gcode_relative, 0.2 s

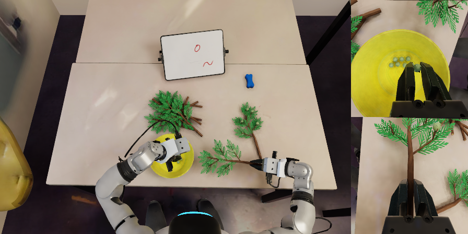R 282 -229 71, 25 79 -56, 96 -13 25, 9. L 295 49 103, 16 -49 -86, -94 -34 2, 11. Camera 59 41 1008, 40 3 -92, 3 -100 -1

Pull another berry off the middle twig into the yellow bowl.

T1 G91 G1 X0.0 Y0.0 Z0.0 A0.0 B0.0 C0.0 S0.0
T2 G91 G1 X0.7 Y5.9 Z-18.5 A0.1 B0.1 C0.2 S9.7
